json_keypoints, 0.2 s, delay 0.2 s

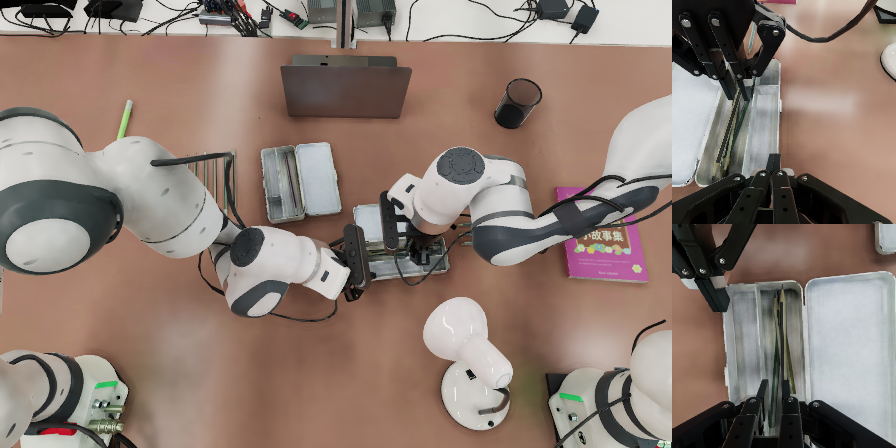R 317 -155 44, -3 7 -100, 99 10 -2, 17. L 252 -65 39, 9 -66 -75, -99 -13 -1, 0. Camera -23 14 965, 39 0 -92, 3 -100 1
{"right": {"points": [319.7, -163.5, 164.0, 298.4, -156.5, 44.7, 334.9, -152.6, 44.1]}, "left": {"points": [240.9, 14.4, 129.0, 241.9, -66.1, 39.4, 261.8, -63.5, 39.5]}}

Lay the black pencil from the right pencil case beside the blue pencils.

{"right": {"points": [324.6, -157.1, 148.6, 305.5, -148.9, 29.0, 341.6, -145.3, 29.0]}, "left": {"points": [239.4, 16.3, 123.3, 238.9, -63.0, 32.6, 259.1, -60.4, 32.5]}}
